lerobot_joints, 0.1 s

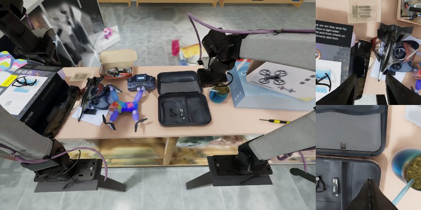R joints 19 87 62 -49 4 13, 307 -218 119, 28 2 -96, 10 -99 1, 0. L joints 14 98 96 -75 4 14, 350 387 217, 24 -1 -97, 0 -100 1, 39. Camera -87 -1 558, 56 -2 -83, -3 -100 1
{"right_j1.pos": 19.1, "right_j2.pos": 87.5, "right_j3.pos": 62.2, "right_j4.pos": -49.0, "right_j5.pos": 4.3, "right_j6.pos": 12.6, "right_grip.pos": 0, "left_j1.pos": 13.9, "left_j2.pos": 97.6, "left_j3.pos": 95.9, "left_j4.pos": -74.9, "left_j5.pos": 3.8, "left_j6.pos": 13.6, "left_grip.pos": 43}

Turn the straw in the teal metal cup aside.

{"right_j1.pos": 16.7, "right_j2.pos": 80.8, "right_j3.pos": 57.5, "right_j4.pos": -50.0, "right_j5.pos": 1.2, "right_j6.pos": 3.1, "right_grip.pos": 1, "left_j1.pos": 7.7, "left_j2.pos": 99.5, "left_j3.pos": 97.6, "left_j4.pos": -75.5, "left_j5.pos": 6.3, "left_j6.pos": 22.0, "left_grip.pos": 50}
